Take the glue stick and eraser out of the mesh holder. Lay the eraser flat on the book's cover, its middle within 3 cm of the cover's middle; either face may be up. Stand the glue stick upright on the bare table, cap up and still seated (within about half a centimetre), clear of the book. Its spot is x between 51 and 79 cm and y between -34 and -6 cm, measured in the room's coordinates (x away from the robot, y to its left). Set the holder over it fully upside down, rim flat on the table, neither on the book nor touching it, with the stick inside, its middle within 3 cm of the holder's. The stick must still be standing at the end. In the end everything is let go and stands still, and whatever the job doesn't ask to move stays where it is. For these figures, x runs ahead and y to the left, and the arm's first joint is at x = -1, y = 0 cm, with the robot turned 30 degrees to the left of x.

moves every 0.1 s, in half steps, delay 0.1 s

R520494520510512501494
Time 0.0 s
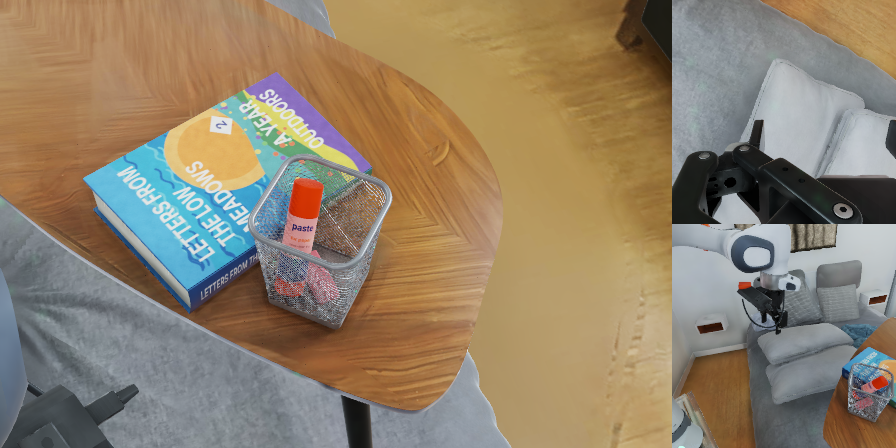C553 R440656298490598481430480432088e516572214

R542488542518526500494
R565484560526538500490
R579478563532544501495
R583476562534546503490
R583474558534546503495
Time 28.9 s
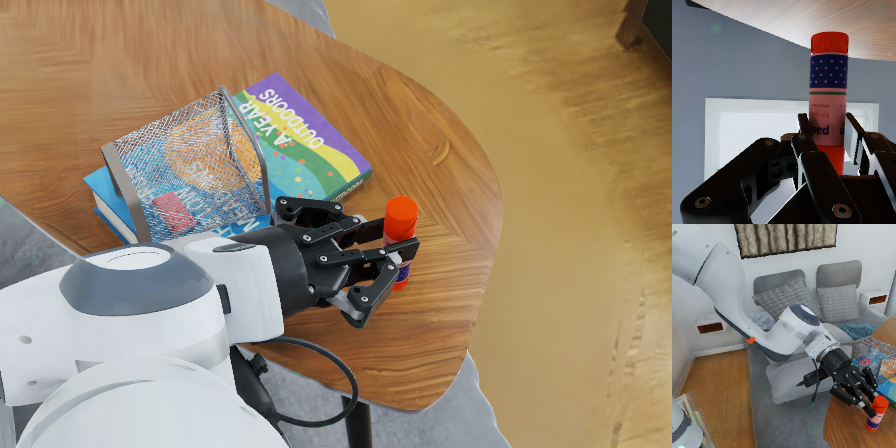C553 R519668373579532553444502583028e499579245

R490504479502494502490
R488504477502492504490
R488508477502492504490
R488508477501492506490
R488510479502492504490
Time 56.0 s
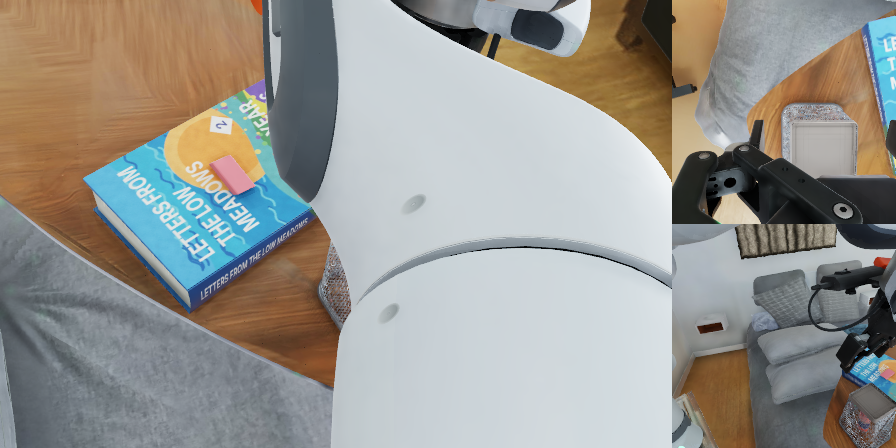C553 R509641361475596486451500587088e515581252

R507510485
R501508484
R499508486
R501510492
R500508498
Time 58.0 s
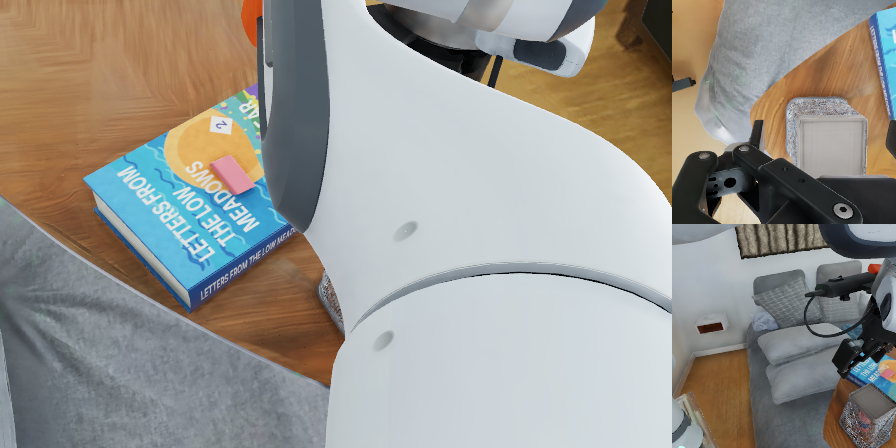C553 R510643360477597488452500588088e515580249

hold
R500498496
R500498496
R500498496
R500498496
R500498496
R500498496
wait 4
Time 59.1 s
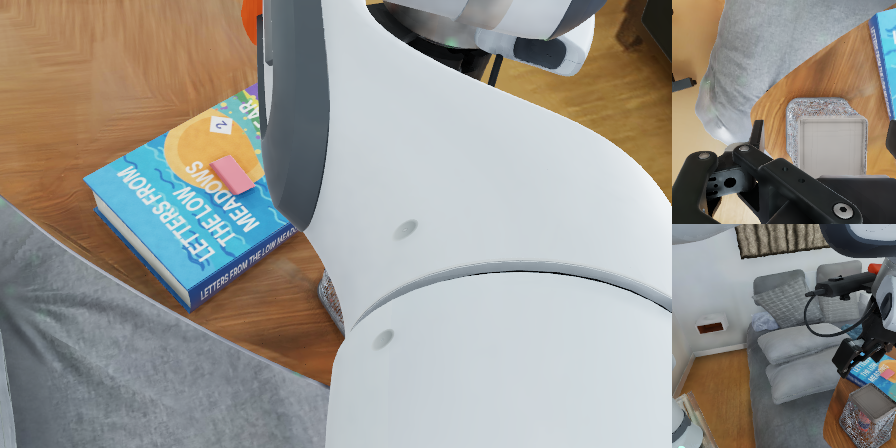C553 R510642359477597488451500587088e515580249

hold
hold
hold
hold
hold
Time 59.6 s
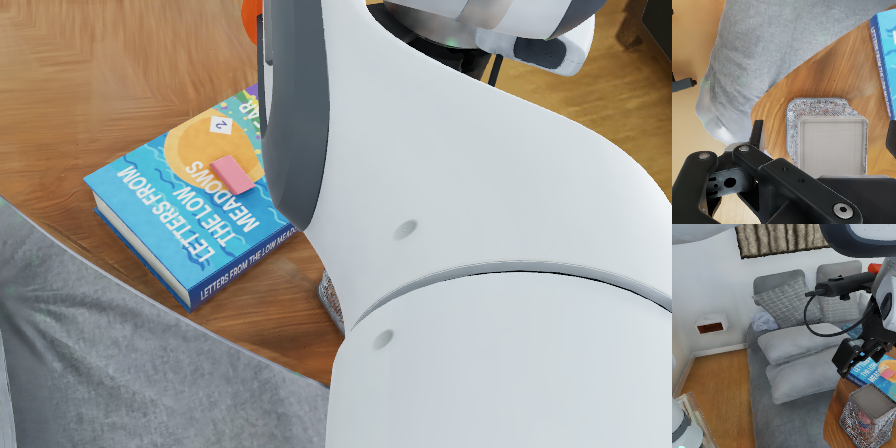C553 R510642359477597488451500587088e515580249

done
